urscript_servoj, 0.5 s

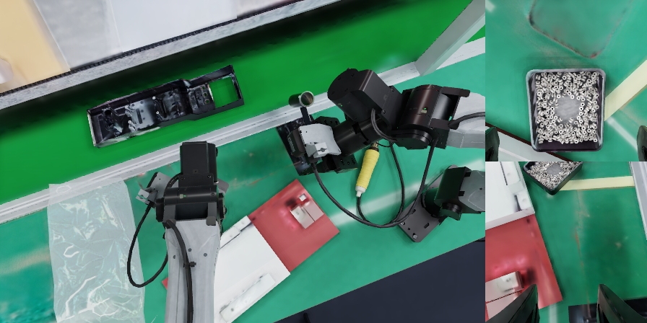R joints 24 74 47 -31 -28 -34, 253 -110 134, 24 63 -74, 92 -38 -3, 41. L joints -36 109 84 -59 -11 -61, 322 110 82, 19 9 -98, 42 -91 0, 94. Camera 206 82 760, 19 -16 -97, -65 -76 0
servoj([0.4200, 1.2914, 0.8229, -0.5350, -0.4931, -0.6016]) # right
rq_move(148) # right
servoj([-0.6352, 1.9093, 1.4611, -1.0242, -0.1855, -1.0611]) # left
rq_move(11) # left

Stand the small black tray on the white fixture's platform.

servoj([0.4237, 1.2683, 0.8102, -0.5514, -0.4765, -0.5979]) # right
rq_move(147) # right
servoj([-0.6507, 1.9057, 1.4081, -0.9853, -0.2113, -1.1034]) # left
